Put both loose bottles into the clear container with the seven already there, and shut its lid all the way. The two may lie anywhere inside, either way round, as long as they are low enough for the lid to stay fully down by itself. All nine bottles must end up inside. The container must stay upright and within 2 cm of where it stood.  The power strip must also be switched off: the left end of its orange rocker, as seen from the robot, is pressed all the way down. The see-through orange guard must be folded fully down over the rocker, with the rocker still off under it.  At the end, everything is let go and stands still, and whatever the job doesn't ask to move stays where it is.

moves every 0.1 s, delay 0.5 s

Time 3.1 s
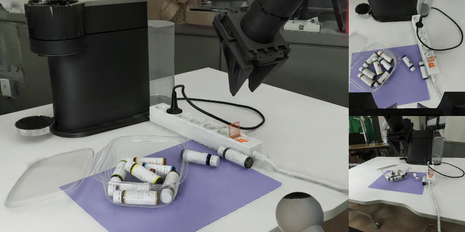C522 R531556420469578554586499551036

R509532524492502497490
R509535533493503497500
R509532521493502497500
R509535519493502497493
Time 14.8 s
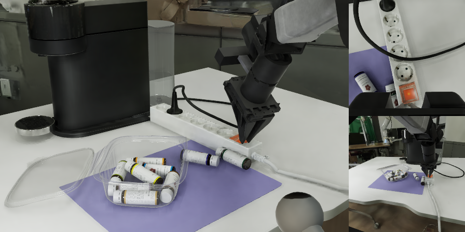C522 R539592452473585545588503547013

R477473485508469504517
R476475487509470505510
R476485492509476504506
R477493496508482504500
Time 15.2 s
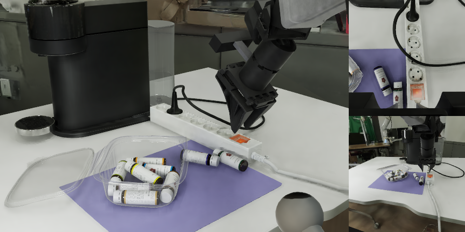C522 R535585450460582541575503566035

R482496497506488503500
R485502498504492502500
R489507499502494501500
R491510499501495501500
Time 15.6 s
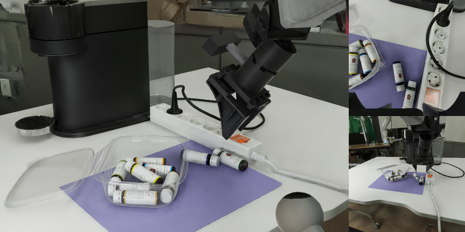C522 R531585445448580530555504584055

R492510498500496501500
R492506500501496501500
R491502501502496501500
R491501502503496501500
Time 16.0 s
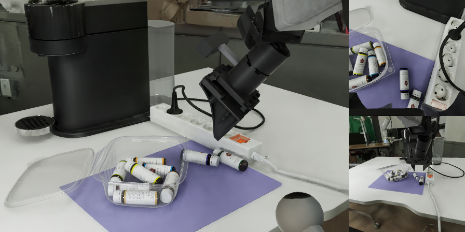C522 R526585445443577528545501589055

R490500502503496501500
R491498502503497501500
R492496501502497501500
R494495501502497501500
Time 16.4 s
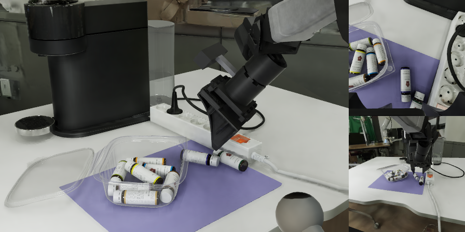C522 R525591445442578526543502590055

R494493501502498501500
R495492501502498501500
R495491501502498501500
R494491501502498501500
